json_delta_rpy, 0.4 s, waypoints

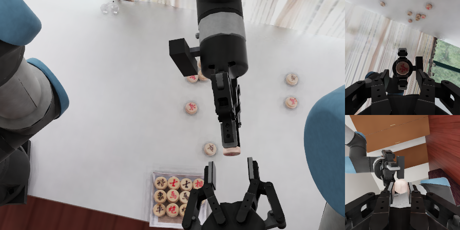R 93 -66 299, -96 -26 -1, 8 -26 -96, 23. L 38 -75 315, 93 16 -33, -25 93 -28, 48. Camera -117 -23 958, 32 7 -94, 22 -98 0

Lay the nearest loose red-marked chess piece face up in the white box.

{"right": {"position": {"x": 0.1, "y": -0.5, "z": 1.0}, "rotation": {"roll": 0.1, "pitch": 0.1, "yaw": 0.1}, "grip": 0.00}, "left": {"position": {"x": 20.9, "y": 2.9, "z": -8.9}, "rotation": {"roll": 0.0, "pitch": -0.1, "yaw": -0.2}}}
